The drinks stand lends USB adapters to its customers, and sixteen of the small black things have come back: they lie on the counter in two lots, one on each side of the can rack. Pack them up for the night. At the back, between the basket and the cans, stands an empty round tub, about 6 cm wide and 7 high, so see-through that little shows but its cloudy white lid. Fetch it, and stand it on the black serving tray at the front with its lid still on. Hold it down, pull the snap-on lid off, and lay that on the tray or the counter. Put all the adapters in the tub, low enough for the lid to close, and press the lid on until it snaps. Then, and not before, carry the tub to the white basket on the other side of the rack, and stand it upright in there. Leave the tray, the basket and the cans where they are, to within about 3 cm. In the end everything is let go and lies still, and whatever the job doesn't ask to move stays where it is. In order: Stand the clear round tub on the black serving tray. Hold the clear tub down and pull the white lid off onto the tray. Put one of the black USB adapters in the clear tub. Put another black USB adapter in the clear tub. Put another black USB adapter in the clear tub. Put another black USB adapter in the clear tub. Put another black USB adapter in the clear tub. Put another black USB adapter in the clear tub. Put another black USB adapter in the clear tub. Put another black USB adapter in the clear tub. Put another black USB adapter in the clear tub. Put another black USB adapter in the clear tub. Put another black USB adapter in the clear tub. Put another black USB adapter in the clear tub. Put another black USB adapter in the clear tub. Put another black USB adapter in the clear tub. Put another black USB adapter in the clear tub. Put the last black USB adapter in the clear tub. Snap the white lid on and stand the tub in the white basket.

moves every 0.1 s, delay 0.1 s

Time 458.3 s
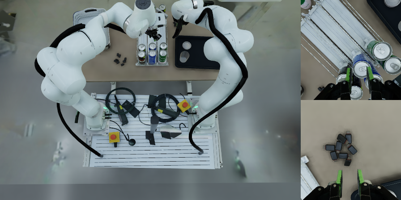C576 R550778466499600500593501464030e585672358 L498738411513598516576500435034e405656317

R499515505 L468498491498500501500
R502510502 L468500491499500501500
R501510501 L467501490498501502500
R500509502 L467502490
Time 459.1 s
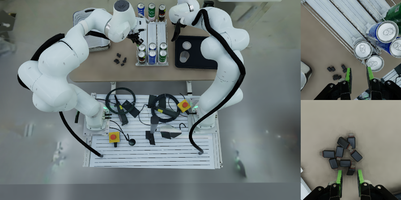C576 R549786467500600500593500463030e583675362 L471741403509599510576500435034e392655303

R500504502 L471513492499500501500
R500504502 L472516493499500501500
R501503501 L473517494499501502500
R501503501 L475519494499501502500
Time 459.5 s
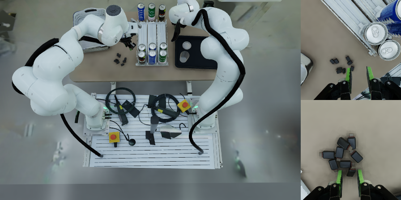C576 R549787467500600500593500463030e583675362 L459747400506600507576500435034e388655298

R500503501 L476521493
R500503502 L477522494499500501500
R500503502 L476523495499500502500
R501504502 L477522495
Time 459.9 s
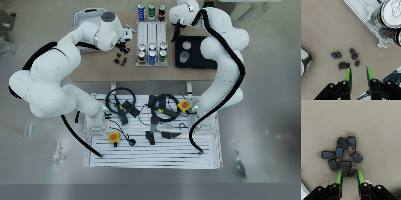C576 R549787467500600500593500463030e583676362 L449757397504600504576500435034e386656296

R501504502 L478522495499501501500
R501504502 L487513496
R500505502 L489510499
R500505502 L489511498500500501500
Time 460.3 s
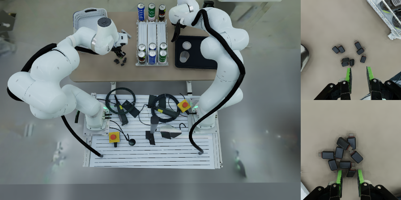C576 R549787467500600500593500463030e583676362 L441765395503600502575499434034e385656295

R501506502 L485515496
R501506502 L491508499
R501506502 L494504500500501501500
R500506502 L493505499
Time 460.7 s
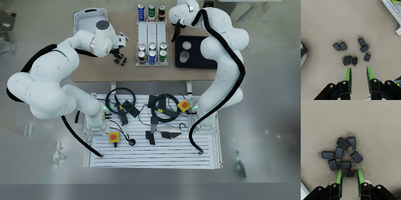C576 R549787467500600500593500463030e583676362 L437770393502600501575499434034e385656295

R500506502 L493507499
R501506502 L495506500
R501506502 L495504500
R501506502 L495504500500500501500
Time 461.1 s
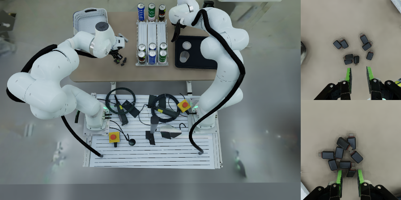C576 R549787467500600500593500463030e583676362 L435772393501600500575499434034e385656295

R500506502 L495504499
R500506502 L496504499
R501506502 L497502501
R501506502 L498500501
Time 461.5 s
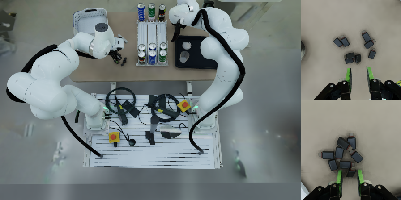C576 R549787467500600500593500463030e583676362 L433774392500600500575500434034e385656295

R501506502
R500506502
R500506502
R501506502
R501506502
R501506502
R500506502
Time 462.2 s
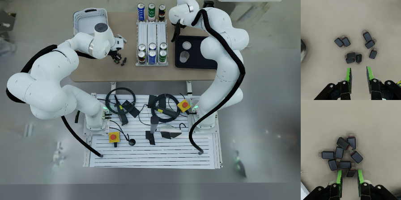C576 R549787467500600500593500463030e583676362 L432774392500600500575500434034e385656295

R500506502
R501501502 L504500502500498500500
R501497502 L508501504500495500500
R500498502 L519503509500489500500
R500498501 L526505512499485500500
L530506514499484500500
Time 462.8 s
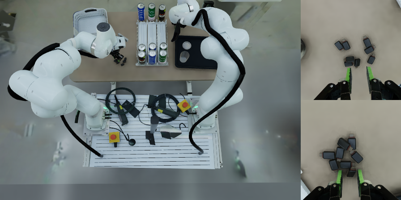C576 R549787467500600500593500463030e583675362 L437775394500600500582500443034e388656298

L529505514500483500500
R501501501500500500470 L522511511500487500500
R501501501500500500470 L516518508500492500500
R501501501500500500473 L507520505500496500500
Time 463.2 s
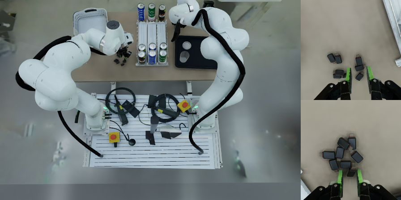C576 R549787467500600500593500463022e583675362 L447778399500600500592500461034e395655308

R500501501500500500482 L503515502
R500493501500500500484 L500510500
R500485501500500500485 L500510501
R501475494500500500484 L500508501
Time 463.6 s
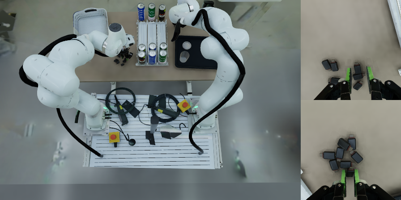C576 R549785468500600500593500463016e583675361 L448784400500600500593500463034e397655312

R502471487 L501505501
R502479476 L500501501
R502487470 L500502501
R502493467 L500502501
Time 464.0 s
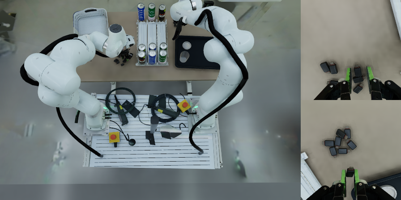C576 R550776461500600500593500463016e585670354 L448786400500600500593500463034e398655314

R502490468 L500503501
R503489468 L500503501
R503490468 L500503501
R503491469 L500503501
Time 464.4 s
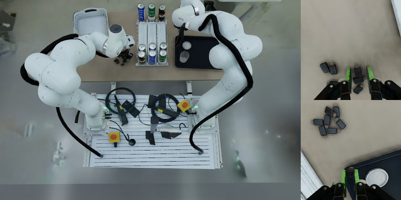C576 R552772448500600500593500463015e588663343 L448786400500600500593500463034e398655314

R502491469 L500503501
R502490469 L500503501
R502490468 L500503501
R502490468 L500503501
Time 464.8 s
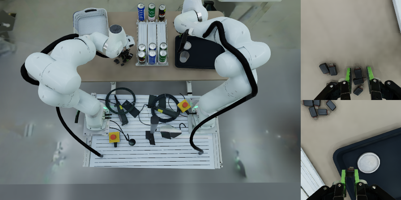C576 R553768436500600500593500463015e591658331 L448787400500600500593500463034e399655315

R502490468 L500503501
R503491467 L500504501
R503492467 L500505501
R503493467 L501505501
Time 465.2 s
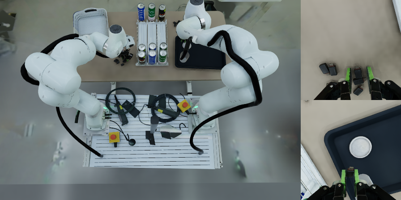C576 R555764423500600500593500463015e595656319 L448787400500600500593500463034e399655315

R502493467 L501505501
R501496480 L500505501
R501499483 L500505501
R501502483 L500505501
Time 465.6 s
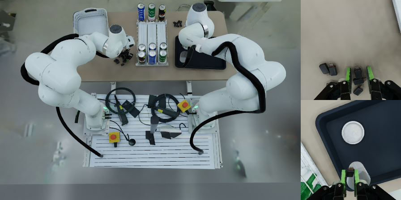C576 R556761412500600500593500463015e599655307 L448787400500600500593500463034e399655315

R502501478 L500505501
R501499486 L500505501
R501500491 L500505501
R500503491 L500505501
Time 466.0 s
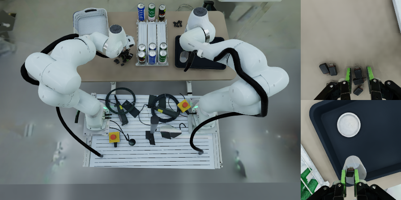C576 R557761406500600500593500463015e601656302 L448787400500600500593500463034e399655315

R500502489 L500505501
R500500490 L500505501
R501500492 L500505501
R501501492 L500505501
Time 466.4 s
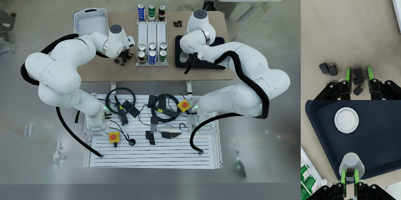C576 R557762403500600500593500463015e602656299 L448787400500600500593500463034e399655315

R500501491 L500505501
R500500493 L500505501
R500500496 L500505501
L500505501
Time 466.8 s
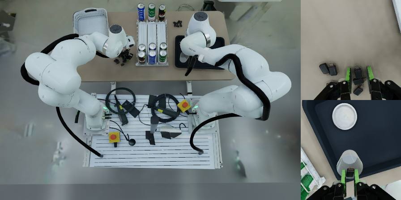C576 R557762400500600500593500463015e603657297 L448787400500600500593500463034e399655315

L500505501
L500505501
L500505501
L500505501
L500505501
L500505501
L500505501
L500505501
R500506500 L500501501
R500511501 L500497501
R500518502 L500497501
R500520503 L500498500
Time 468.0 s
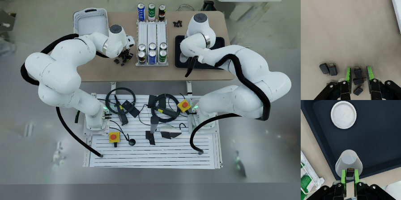C576 R557765399500600500593500463015e603657297 L448787400500600500593500463034e398655314

R500520503
R499518502
R499515502 L500500500499500500466
R500513502 L500500500499500500466
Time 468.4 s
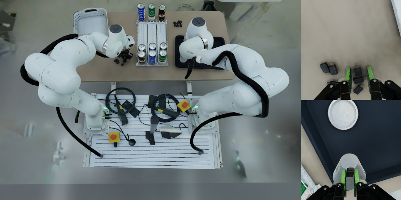C576 R557773400500600500593500463015e601656301 L448786400500600500593500463033e398655314

R500507502500500500514 L501500501500500500470
R500503502500500500507 L501501501500500500479
R500500502500500500507 L501492500500500500487
L500483500500500500487
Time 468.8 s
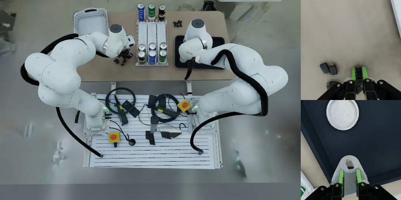C576 R557775400500600500593500463022e600656303 L448786400500600500593500463014e398655314

R500492501 L502470499500500499487
R500483501 L503465498
R500471501 L507465498
R501467502 L511467498500500499490
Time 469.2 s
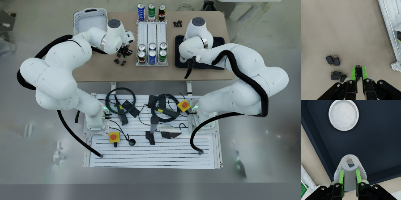C576 R557771400500600500593500463022e601656302 L449774401501600501593500463014e395655308

R501475514501494500500 L513467498501500498490
R501484524502488500500 L512467498501500497490
R501497533503486500500 L511466498
R500502536503485501500 L511467498501500498490
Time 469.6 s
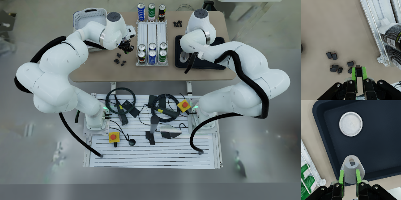C576 R557761407500600503596501474022e601656301 L454761401504600502593497463014e392655303

R500506536503485501511 L514467498
R500505535503485501511 L515468496501500498490
R500505535504485500508 L519471497500500498490
R500505535504486501500 L522473498501500497490
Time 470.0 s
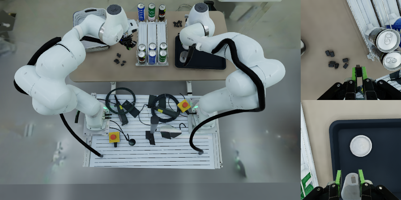C576 R556763421497600507600503496033e598655312 L460747400506600504593496463014e391655300

R500506536504486501500 L526477498
R500506536503485501500 L529480497500499498490
R499506536503485501500 L531485498500499498490
R499506536503485501500 L532488499
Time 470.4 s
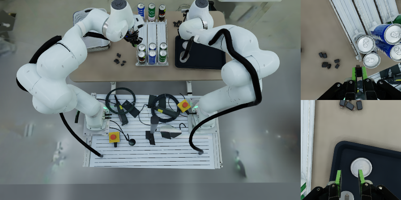C576 R556765436494599512598504518033e595656323 L472738400510599505593493463014e393655301

R499506535504485501500 L533492498501500498490
R499506535504485501500 L536495498
R500505535504485501500 L535498498501500498490
R501505536503486501500 L535499498501500498490
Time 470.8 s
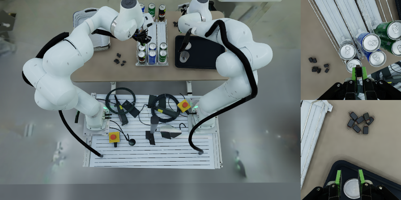C576 R555767450489598515592504540033e592659334 L486735399512599507592491463014e397655306

R500506536503486501500 L535499499502500498490
R499506536503485501500 L534499499502500498490
R499505530503488501500 L535499499
R500503525502490501500 L534499499501499498490
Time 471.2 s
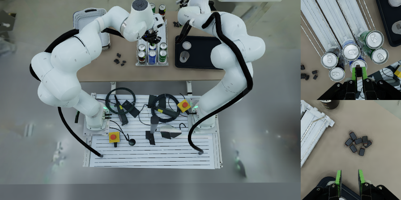C576 R554770464485597517581503558033e589663344 L500735399516598509592489462014e403656312

R500502519502491500500 L535500500
R500503518502492500500 L534500499501500498490
R500503515501494500500 L535503499502500498490
R499503513501495501500 L535504499
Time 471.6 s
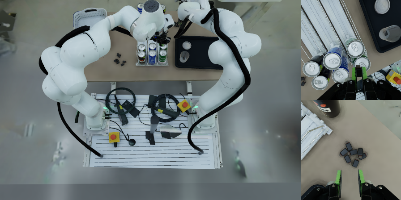C576 R554771471482597518573501568033e588666350 L515736399518598510592486462014e409657319

R500501512501495501500 L533508499501500498490
R500502511501496500500 L534509500501500498490
R500502511501496500500 L531512501502500498490
R499503511501495500500 L532514498502500498490
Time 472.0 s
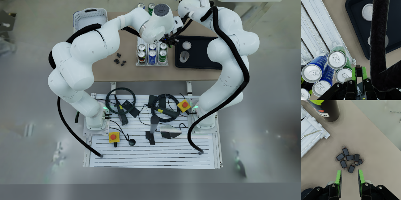C576 R554771476480596518569500572033e588668354 L529740399521597511591484462014e416660325

R501502507500497500500 L531517498
R501501503 L528519500501499498490
L527521501502499498490
L526522499502500498490
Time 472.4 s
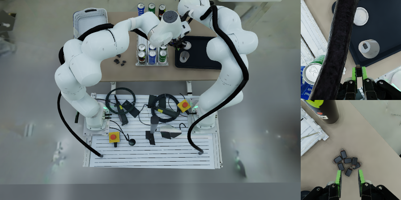C576 R554772478479596518566500575033e588670356 L541748398524596513591482462014e423665331

L523521499502500498490
L519517501
L514514501
L508506500
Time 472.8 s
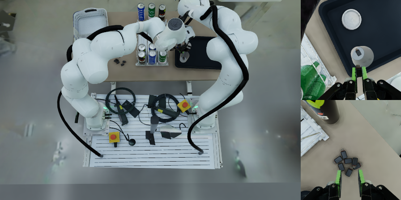C576 R553772478479596518566500575033e588670356 L550757398526595514590481462014e429669336

L507505500501500499490
L506505501
L507508501
L507507500
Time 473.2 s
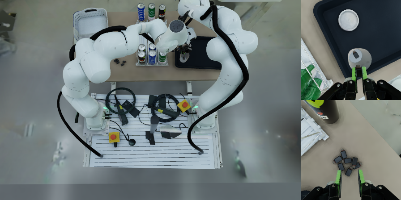C576 R554772478480596518566500575033e588670356 L553760398527595514590480461014e431671337

L506504501501500499490
L505503500
L505505500
L505505500
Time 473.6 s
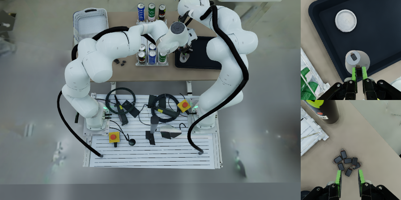C576 R554772478480596518566500575033e588670356 L555762398528595515590479461014e433672338

L504502501
L502500501
hold
hold
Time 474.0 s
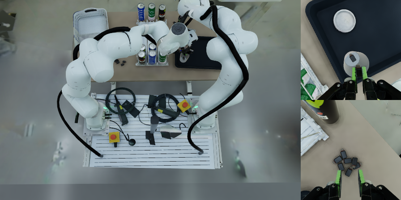C576 R554772478480596518566500575033e588670356 L556763398528595515590479461014e434673339

hold
hold
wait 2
L500505500
L500511500
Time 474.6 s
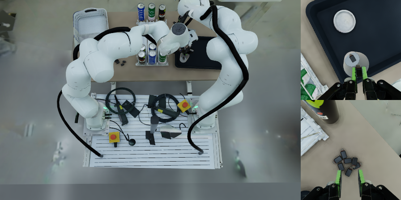C576 R554772478480596518566500575033e588670356 L556763398528595515590480461014e434673339

L503518501
L505521502
L506519503
L506516503
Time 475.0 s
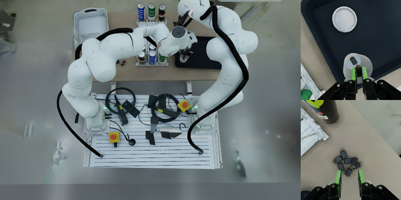C576 R554772478480596518566500575033e588670356 L557770399528595515590480461014e436675340

R499502503499499499500 L505513503
R498504505498497498500 L505512502
R496509511495494494500 L503506501501500499514
R495512515493492491500 L502501501501500499506
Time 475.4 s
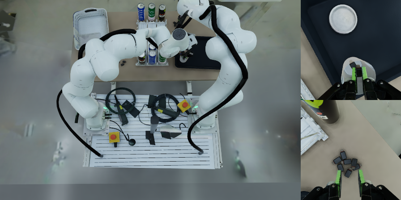C576 R553773479482597515564500577033e587672359 L559776400528595515590480461014e438678342

R495514517493494492500 L499499500500499500506
R496515514495495494500
R500514506497497497500 L497492498
R499511502 L495483497
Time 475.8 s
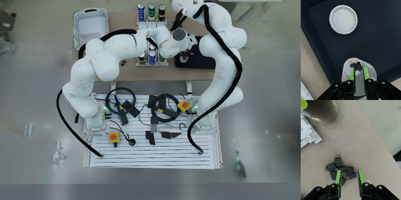C576 R551780485492599506557500582033e583681368 L559776400528595516590480462019e438678341

R500509500 L490473495
R500509500 L487470494
R500508500 L483470495499502501500
R499506500 L481472495499503501500
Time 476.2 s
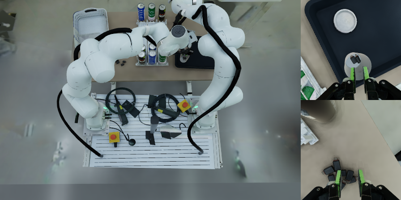C576 R551784485492600505557500582033e582683369 L556764398528595516590480461019e434673338

R499502500501500501467 L478474496499503501500
R499501500501500501467 L477475496500504502500
R499500499500500501470 L475476496500504502511
R499499499500500501479 L476475496499504502511
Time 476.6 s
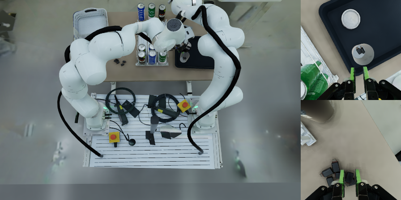C576 R551785485492600506557499582018e582683370 L547753397527595515589482457021e426667333

R499499499500500501486 L485487497499502501508
R500491499500500501486 L484488498499502501500
R500484499500500500486 L481486497500503501500
R500476492 L470478497500504502500
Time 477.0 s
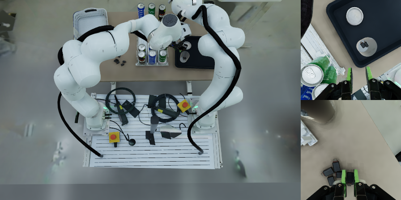C576 R551783485491599506557500582014e582682369 L540746396525596514587484454031e421663328

R500474486 L467478496499504502500
R501485489 L482492496499503501500
R501496496 L495501499
R501505501 L503504499
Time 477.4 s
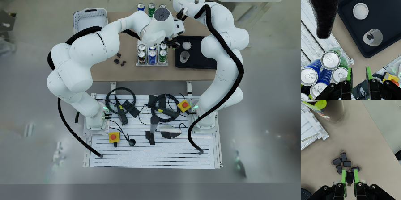C576 R551774481491599506557500582014e584677364 L530739395524596513585485450031e414659322

R501503502 L501502500
R500498501
R500498499
hold
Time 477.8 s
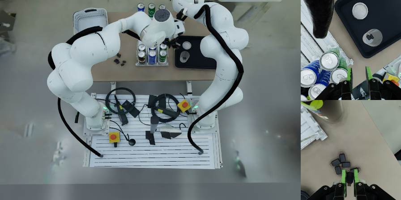C576 R551775482492599506557500582014e583678365 L531739395524596513585485450031e414659323

hold
hold
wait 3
R501497487499502500490 L487495499500501501500
R501493473499503499490 L473490498500503501500
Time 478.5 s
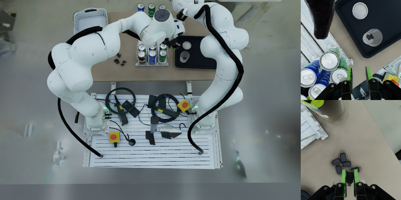C576 R551775481492600506557500582014e584677363 L530739395524596513585486449031e413659322

R501490464499503499490 L463487496500504502500
R501491466500503499490 L463490495499504501500
R503495468500503499490 L467496495499504502500
R503495468500503499490 L466498497499504501500
